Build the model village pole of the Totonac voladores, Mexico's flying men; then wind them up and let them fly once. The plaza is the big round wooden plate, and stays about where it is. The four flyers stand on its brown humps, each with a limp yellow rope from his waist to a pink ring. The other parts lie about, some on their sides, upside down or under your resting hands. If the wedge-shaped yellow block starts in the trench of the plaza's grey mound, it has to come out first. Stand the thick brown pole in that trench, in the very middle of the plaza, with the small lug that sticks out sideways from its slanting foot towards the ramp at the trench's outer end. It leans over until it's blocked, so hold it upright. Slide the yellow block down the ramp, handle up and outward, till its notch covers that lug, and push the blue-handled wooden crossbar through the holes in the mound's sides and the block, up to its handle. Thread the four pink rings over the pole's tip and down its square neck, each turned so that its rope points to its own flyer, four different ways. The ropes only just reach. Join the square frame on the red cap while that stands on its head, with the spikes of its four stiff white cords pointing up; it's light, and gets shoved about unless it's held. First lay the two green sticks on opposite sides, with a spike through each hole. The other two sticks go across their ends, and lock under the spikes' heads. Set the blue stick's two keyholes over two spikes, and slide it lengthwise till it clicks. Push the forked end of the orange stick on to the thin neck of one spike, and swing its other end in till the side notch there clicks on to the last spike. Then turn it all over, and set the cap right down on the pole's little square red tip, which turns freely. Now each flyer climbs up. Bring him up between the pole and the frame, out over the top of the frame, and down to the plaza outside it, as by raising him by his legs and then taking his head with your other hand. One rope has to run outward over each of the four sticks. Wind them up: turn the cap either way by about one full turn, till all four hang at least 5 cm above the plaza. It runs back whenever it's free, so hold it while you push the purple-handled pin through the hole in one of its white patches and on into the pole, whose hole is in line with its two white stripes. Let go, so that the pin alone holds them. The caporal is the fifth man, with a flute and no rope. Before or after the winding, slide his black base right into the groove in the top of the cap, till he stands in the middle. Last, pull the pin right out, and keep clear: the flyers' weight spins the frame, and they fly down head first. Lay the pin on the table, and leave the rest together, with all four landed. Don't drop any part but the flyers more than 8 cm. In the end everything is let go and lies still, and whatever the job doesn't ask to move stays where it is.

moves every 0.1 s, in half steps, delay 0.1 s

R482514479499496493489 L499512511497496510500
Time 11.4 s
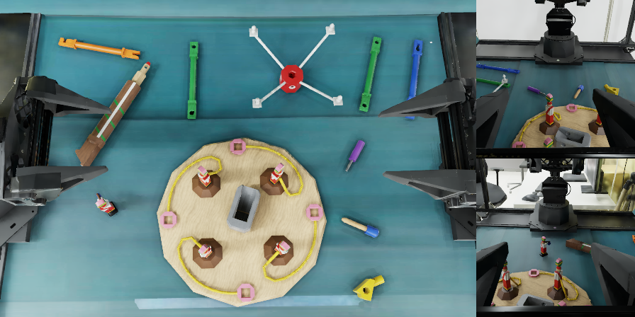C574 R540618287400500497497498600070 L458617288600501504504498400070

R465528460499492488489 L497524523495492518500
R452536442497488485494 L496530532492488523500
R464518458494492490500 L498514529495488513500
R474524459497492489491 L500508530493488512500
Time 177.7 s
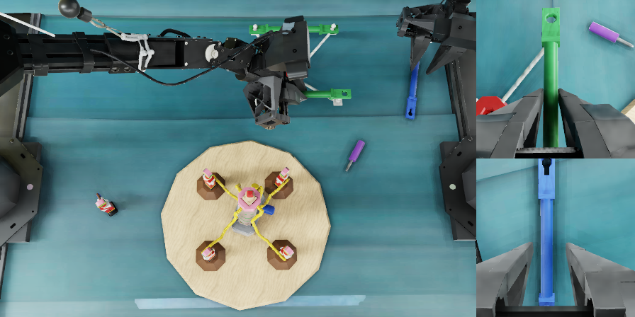C574 R587685346492591460402501521027 L528665325576565503502502400011

L500506500
L498504499
hold
hold
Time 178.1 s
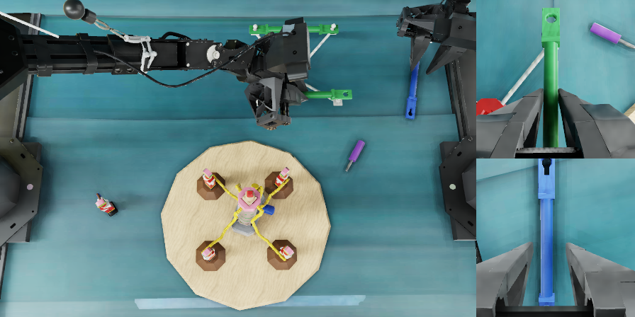C574 R587685346492591460402501521027 L529666325577564503502502400011

hold
L492504498
L487506500495500502490
L487502502
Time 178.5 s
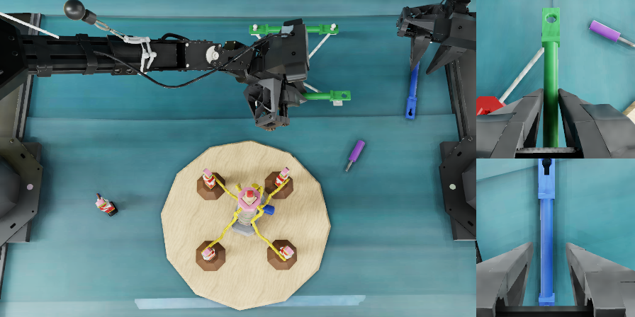C574 R587685346492591460402501521027 L528667325577564503502501400011

L491500504
L496504500
hold
hold
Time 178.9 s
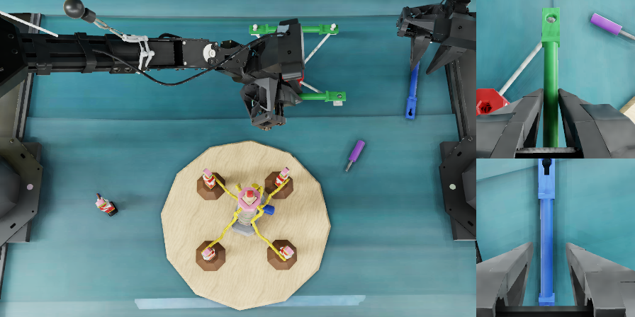C574 R587685346492591460402501521027 L527668325576565502502500400011

hold
hold
hold
hold
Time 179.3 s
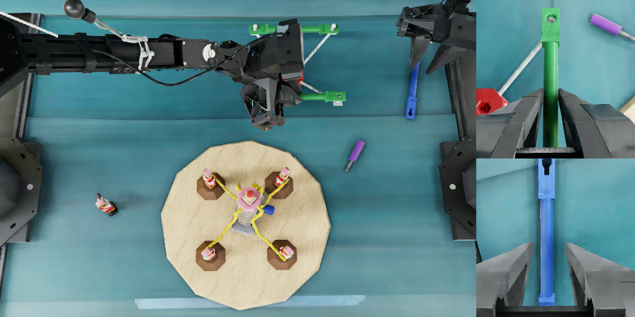C574 R587685346492591460402501521027 L527668325576565502502500400011

hold
hold
L501496498
L500496500
L501496498
hold
hold
hold
L502496501
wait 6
R501520489 L500498500500500500518
R503540474498502499500 L502496501500498500518
R498544474 L500498500500500500514
R495538479
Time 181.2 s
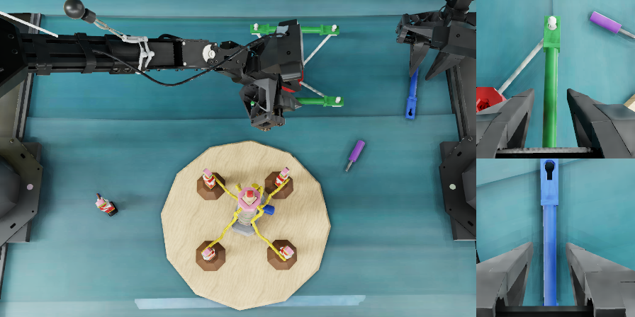C574 R587688344492591460402501522027 L526669325576565502503499400027

R493526487 L502508501
R494520490 L502518501504500497500
R497514494 L501524503
R497510494 L496532498
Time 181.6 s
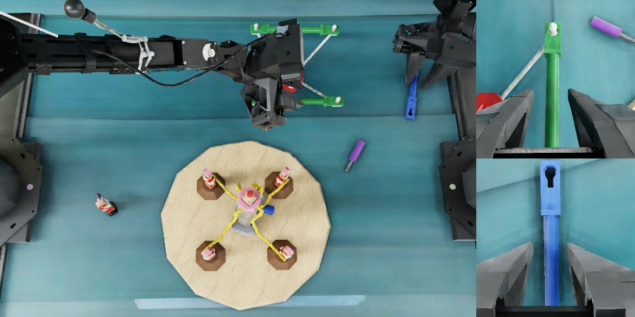C574 R587692342492591459403501522027 L527668326578563502502502400028

R496506495 L494536494495500504500
R496506495 L494534494497500505500
R496506495 L493532496497500505500
R496504495 L493530496499500506500
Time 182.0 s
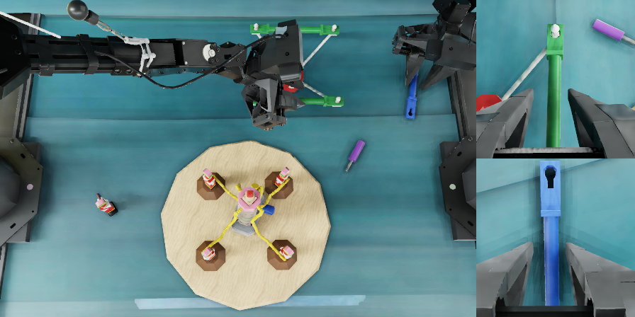C574 R587693342492591459403501522027 L528668326579562503502501400028

R497502496500498500478 L491530495497500505500
R499502497500500500478 L492530493496502507500
R498502499500500500490 L493528496497500505500
R498502499500500500495 L495520497
